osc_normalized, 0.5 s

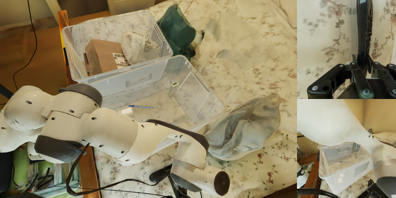R 555 -307 -8, -20 26 -94, -16 94 29, 23. Camera 401 -362 908, 12 45 -89, 97 -26 0

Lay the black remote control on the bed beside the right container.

[0.000, -0.003, -0.002, 0.003, -0.002, 0.003, -0.67]
